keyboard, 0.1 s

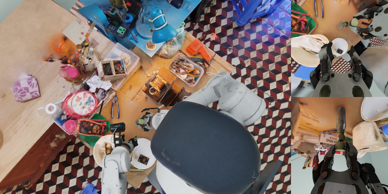R -22 1226 66, -49 87 5, -11 0 -99, 31. L -77 1158 -25, 15 92 37, 96 -23 16, 51. Camera 1420, 0 99 16, 100 0 0

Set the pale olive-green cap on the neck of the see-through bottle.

R> a2 f2 s1 x31 L> d1 x1
